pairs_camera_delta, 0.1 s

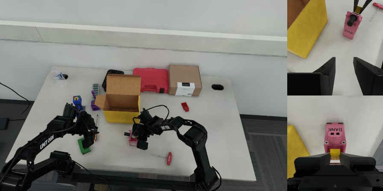R -35 243 1049, -51 43 74, -12 83 -55, 19. L -256 189 944, 58 23 78, 36 78 -50, 24. Camera 1136, 2 -55 -84

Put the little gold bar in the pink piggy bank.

R: position x=-7 y=+4 z=+8 rotation rx=+0.0 ry=+0.1 rz=-0.5 grip=-19 | L: position x=+0 y=+0 z=+0 rotation rx=+0.1 ry=+0.0 rz=+0.0 grip=+1
